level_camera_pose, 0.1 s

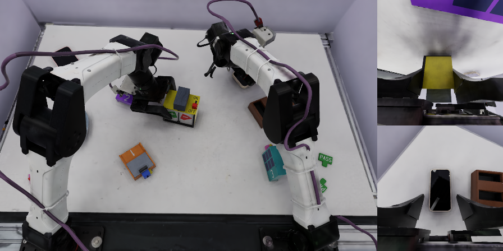R 234 640 540, 74 51 44, 51 -1 -86, 95. L -37 653 386, 27 96 -5, 24 -1 97, 72. Camera 698, 3 90 44, 100 -3 0
R559660385574551544551499414095 L491663346527596495524499597072

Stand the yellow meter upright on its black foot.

L490666346526596493524501597031
